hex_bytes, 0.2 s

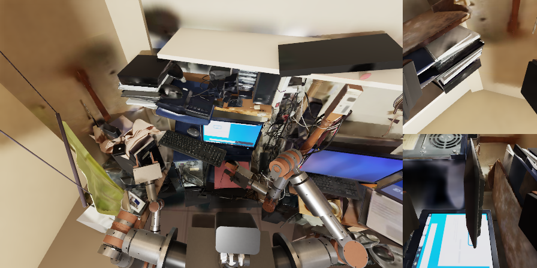R 138 922 491, -80 1 60, -1 -100 0, 72. L -345 835 527, -27 -42 86, -89 -23 -39, 72. Camera 1183, -1 77 64, 100 2 0

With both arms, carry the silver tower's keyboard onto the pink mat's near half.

8008008008008008000017B56768999366EFC3302F
